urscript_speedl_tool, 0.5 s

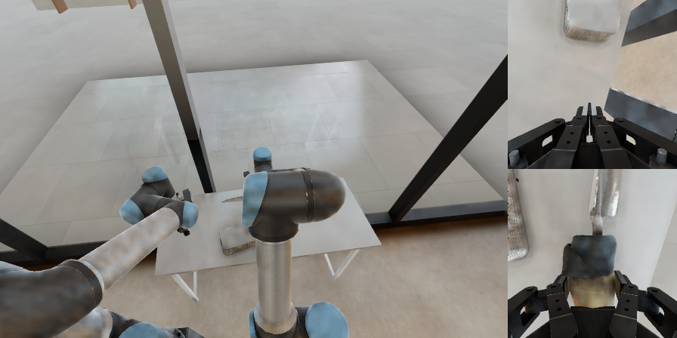R 15 952 670, 0 100 0, -29 1 96, 49. L -300 857 435, 19 95 -24, 37 -29 -88, 1. Camera 1021, -2 75 66, 100 3 0

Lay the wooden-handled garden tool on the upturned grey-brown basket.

speedl(in_tool([0.000, 0.000, -0.058, 0.00, 0.00, 0.00]), a=5) # right
rq_move(228) # right
speedl(in_tool([0.000, 0.010, -0.033, 0.00, 0.00, 0.00]), a=5) # left
rq_move(254) # left
